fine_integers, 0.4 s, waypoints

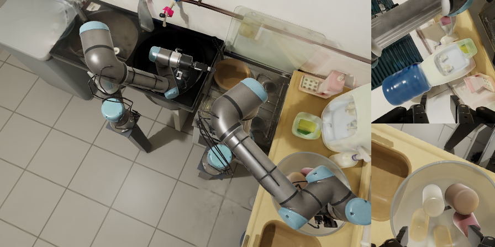R -50 -755 359, 8 -14 -99, 90 43 1, 88. L 345 -114 388, 12 -99 0, 46 6 -89, 38. Camera -233 -225 1369, 27 12 -96, 41 -91 0
-4975,-75543,35909,16002,25356,-1218,8754,34509,-11434,38785,3551,19404,-18809,3831

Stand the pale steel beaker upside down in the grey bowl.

-4958,-75594,37119,15999,25356,-1251,8713,34506,-11443,38781,3545,19422,-18787,3763
